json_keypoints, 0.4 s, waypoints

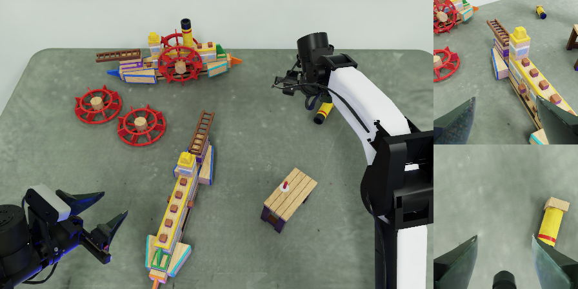R 585 -238 109, 57 -13 -81, -24 -97 -2, 50. L 231 186 174, 72 -54 -44, -60 -80 0, 59. Camera -7 -8 715, 57 0 -82, 1 -100 0
{"right": {"points": [516.7, -222.9, 206.6, 593.9, -204.0, 110.0, 576.9, -272.2, 108.7]}, "left": {"points": [145.5, 250.6, 227.5, 207.7, 154.3, 174.3, 255.2, 217.7, 174.1]}}

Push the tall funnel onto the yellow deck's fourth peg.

{"right": {"points": [538.6, -275.5, 160.7, 620.2, -286.6, 66.4, 581.0, -345.9, 66.2]}, "left": {"points": [144.9, 249.7, 226.9, 207.7, 153.5, 174.1, 254.9, 217.4, 173.6]}}
